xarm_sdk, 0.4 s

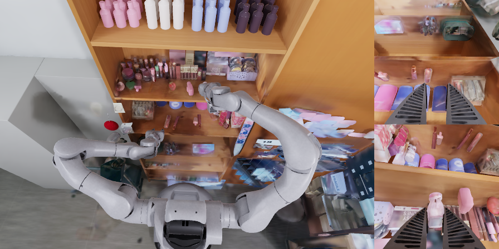R 637 -72 434, 76 13 -64, -18 98 -1, 33. L 527 194 123, 71 0 -70, 0 100 0, 43. Camera -119 4 1270, 52 1 -85, 4 -100 2
right.set_servo_cartesian([637.1, -71.9, 434.4, -179.5, 50.4, -169.5])
right.set_gripper_position(234)
left.set_servo_cartesian([526.8, 193.6, 123.1, 179.7, 45.2, 179.8])
left.set_gripper_position(307)

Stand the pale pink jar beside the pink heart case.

right.set_servo_cartesian([646.6, -69.1, 427.3, -179.4, 50.8, -169.2])
right.set_gripper_position(198)
left.set_gripper_position(316)
